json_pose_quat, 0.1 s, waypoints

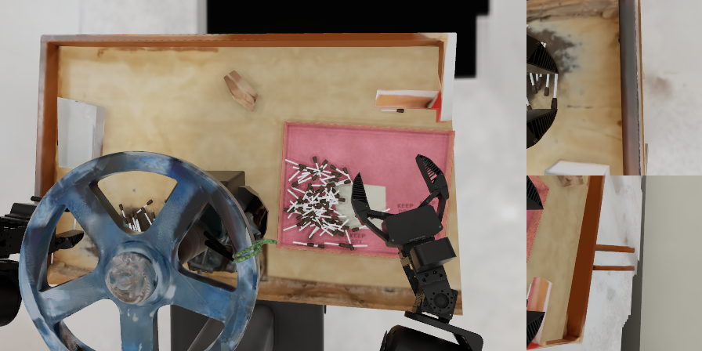R 469 -322 114, 92 29 -26, 29 -96 -3, 94. L 353 238 56, -1 -11 -99, 99 -12 0, 39. Camera 456 -206 874, -2 11 -99, 0 -99 -11
{"right": {"position": [0.469, -0.322, 0.114], "rotation": [0.101, -0.786, -0.108, -0.600], "gripper": 0.094}, "left": {"position": [0.353, 0.238, 0.056], "rotation": [0.038, 0.746, 0.664, -0.042], "gripper": 0.039}}

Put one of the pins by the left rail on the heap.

{"left": {"position": [0.325, 0.178, 0.056], "rotation": [0.074, 0.761, 0.638, -0.089], "gripper": 0.033}}
